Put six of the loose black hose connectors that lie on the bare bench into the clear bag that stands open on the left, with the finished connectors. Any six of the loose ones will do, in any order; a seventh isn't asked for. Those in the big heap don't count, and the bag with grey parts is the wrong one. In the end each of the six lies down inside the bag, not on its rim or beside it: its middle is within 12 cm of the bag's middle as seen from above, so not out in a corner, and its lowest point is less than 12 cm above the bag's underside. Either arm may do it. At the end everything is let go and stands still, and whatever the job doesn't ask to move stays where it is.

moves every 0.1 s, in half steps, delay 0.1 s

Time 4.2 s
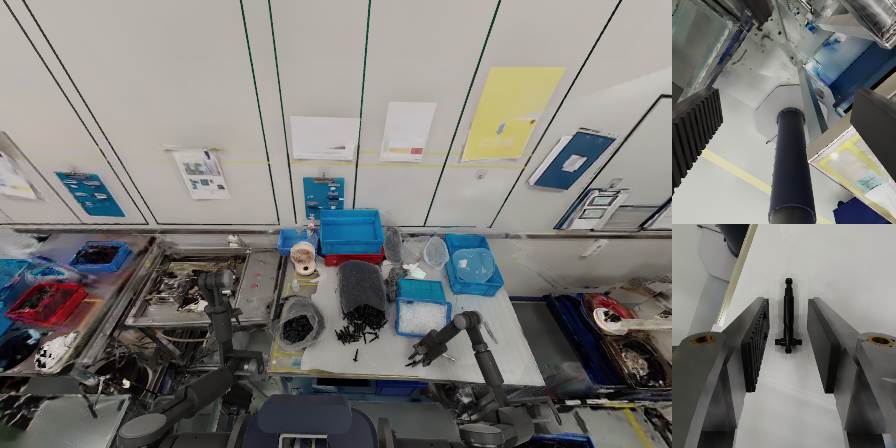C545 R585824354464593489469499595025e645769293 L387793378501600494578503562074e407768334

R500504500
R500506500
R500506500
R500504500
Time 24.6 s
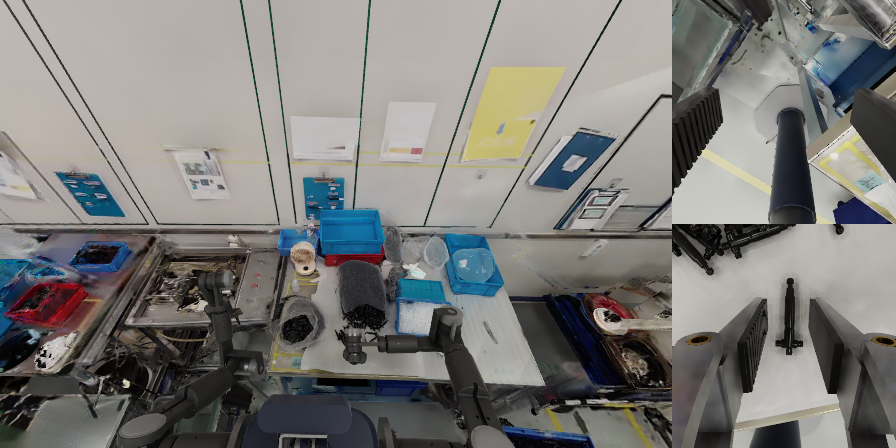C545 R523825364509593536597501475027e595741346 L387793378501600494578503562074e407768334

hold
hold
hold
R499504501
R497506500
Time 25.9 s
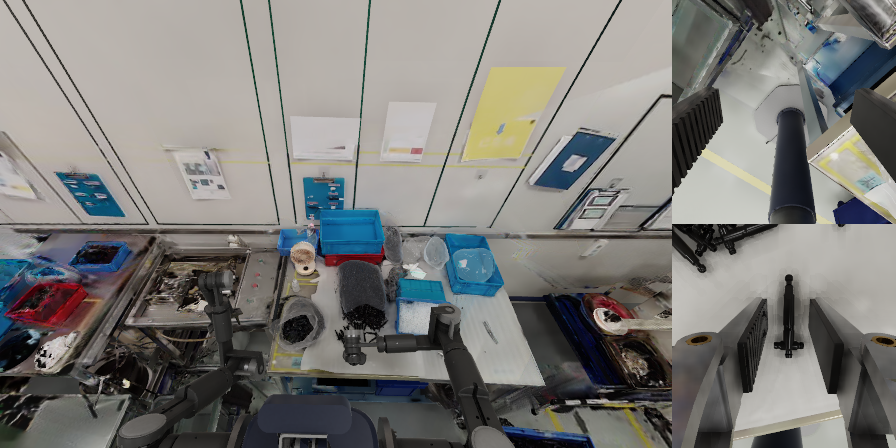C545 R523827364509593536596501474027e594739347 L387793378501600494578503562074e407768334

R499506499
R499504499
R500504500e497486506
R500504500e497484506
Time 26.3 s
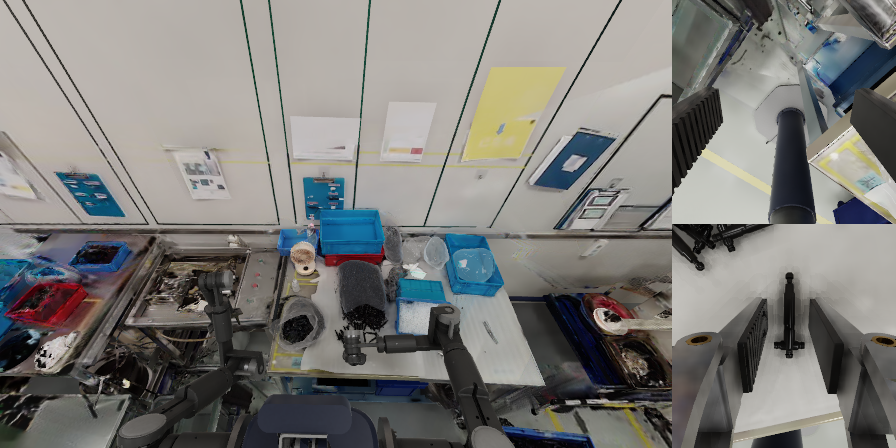C545 R523828364509593536596501473027e594739347 L387793378501600494578503562074e407768334

R502502504
R500504500
R501504499
R500502500500500500472
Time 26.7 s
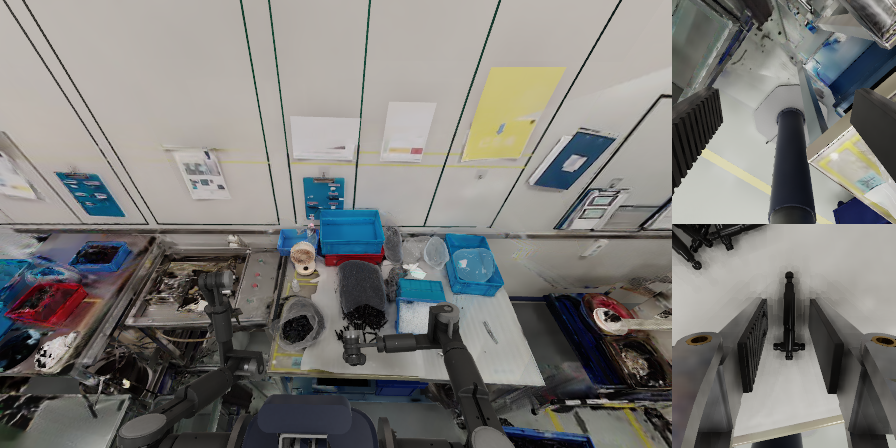C545 R523829364509593536596500474027e594737347 L387793378501600494578503562074e407768334

R500502500500500500472
R499500499500500500483
R501500499500500500494
R500500500500500500494
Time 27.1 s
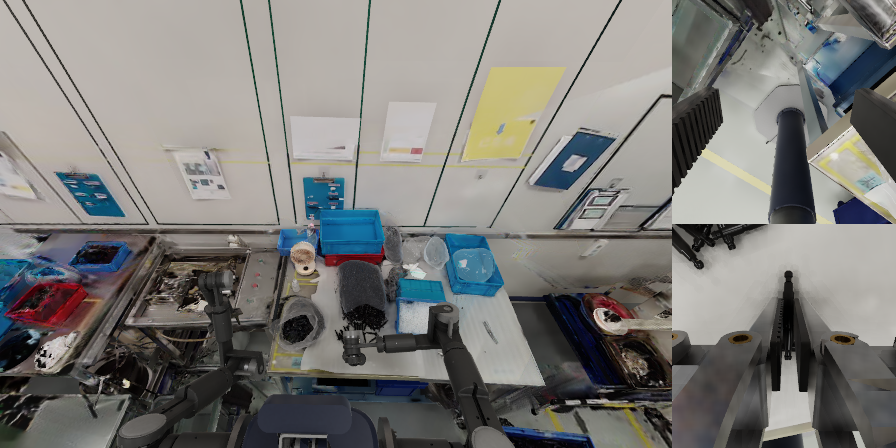C545 R523829364509593536596501474007e593737347 L387793378501600494578503562074e407768334

R500500500500500500494
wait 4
R497490497
R494480497
R476466494503492500493
R461452489504484498493
R439442487507474495493
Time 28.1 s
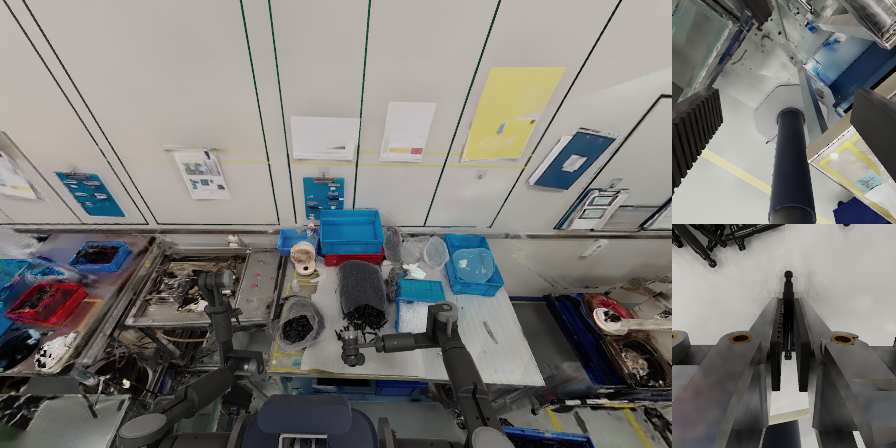C545 R521824363509592537597500477007e590735348 L387793378501600494578503562074e407768334

R420434490510468495493
R410434492511464497493
R409436499513464495493
R410438504511466494493e431450505
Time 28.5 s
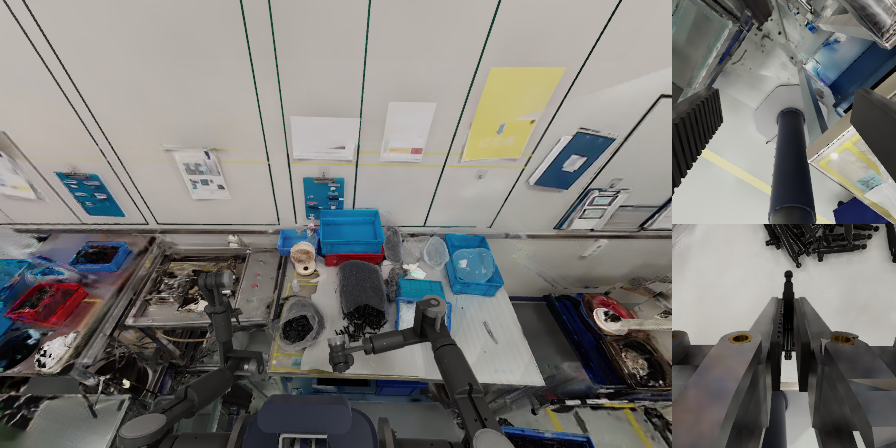C545 R505811361503589545600497501007e578727351 L387793378501600494578503562074e407768334

R410438507510466495493
R410438513513464495493
R412440517513466495493
R412442520510466495493
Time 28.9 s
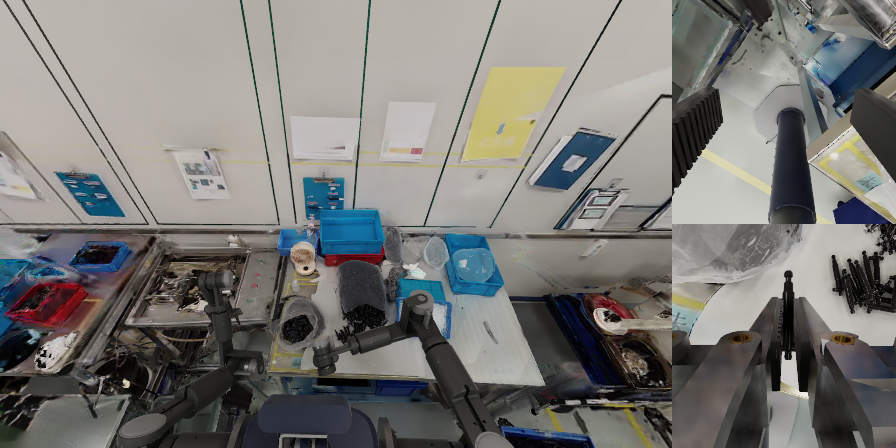C545 R487799363494586551596491527007e566718351 L387793378501600494578503562074e407768334

R412442523510466495493e463476493
R427450523513468495493e477486495
R439462517510466495493
R469478510506482497493
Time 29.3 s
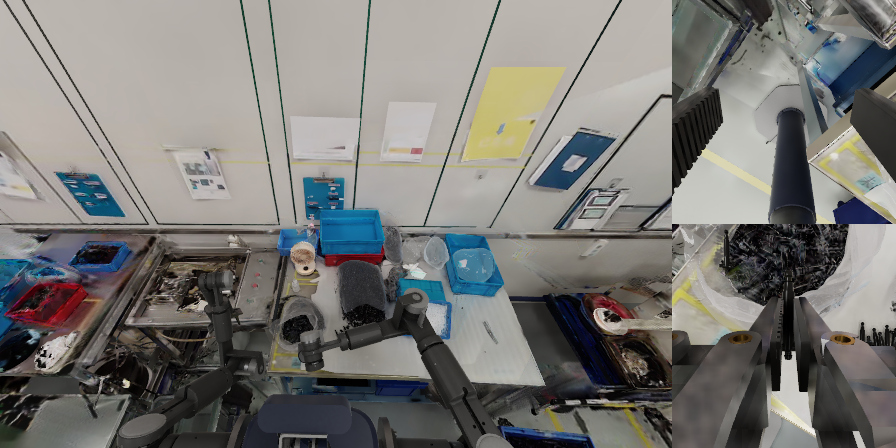C545 R469788367483582555585484550007e559712350 L387793378501600494578503562074e407768334

R496492504
hold
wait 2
R489508509e499508499
R465532536497500503493e488526495
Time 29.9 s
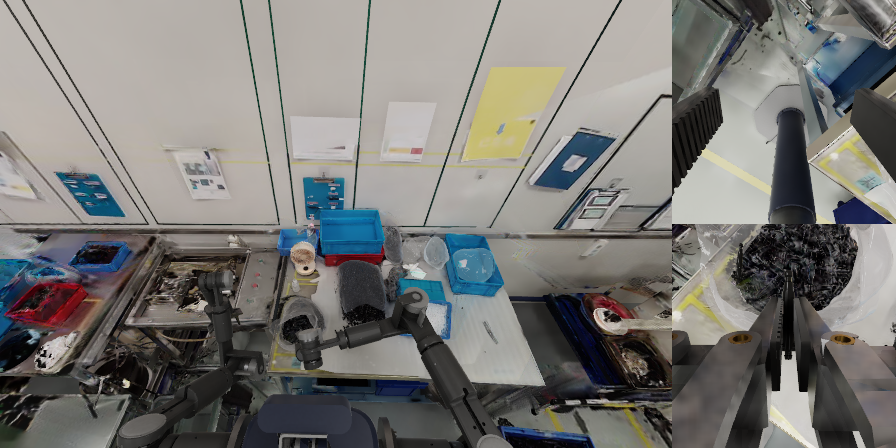C545 R467786369481581555582482554007e558712350 L387793378501600494578503562074e407768334

R444560562e478546488
R443580581e468558482
R456590584e466560478
R472584569500500497493e471552479
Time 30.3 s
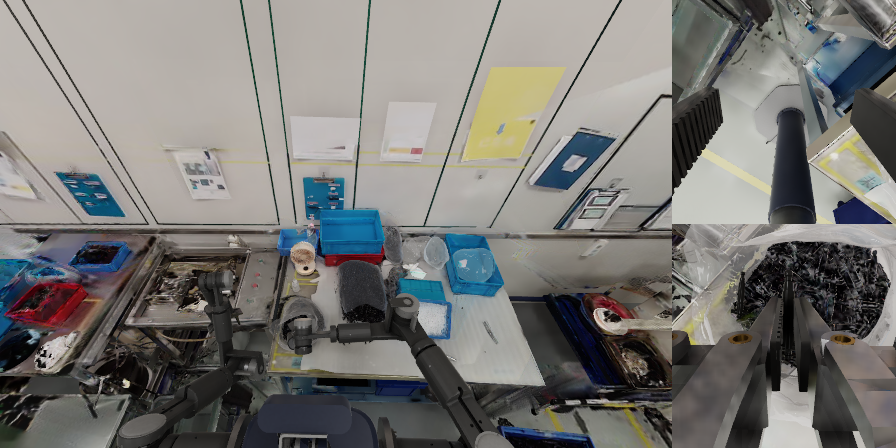C545 R455799383479581555582484554007e553720348 L387793378501600494578503562074e407768334

R489558544e479534484
R498526514e491514492
R500506500
hold
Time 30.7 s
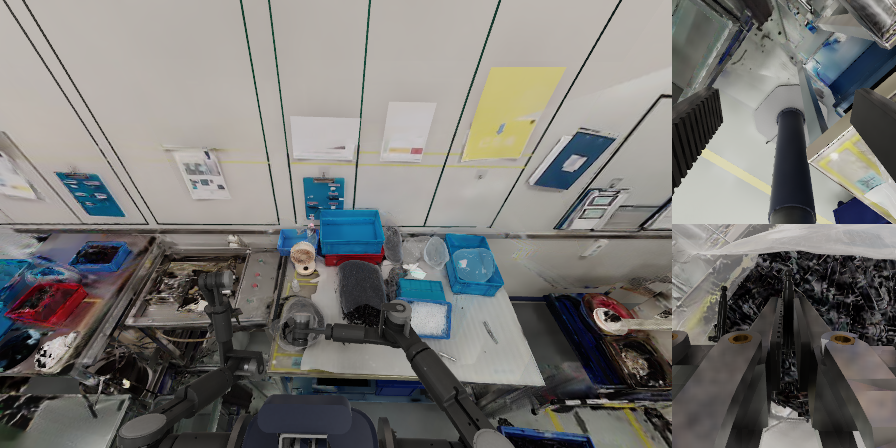C545 R453808391481581555582483554007e550726345 L387793378501600494578503562074e407768334

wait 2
R497512506
R496522510
R499518504
R499514501
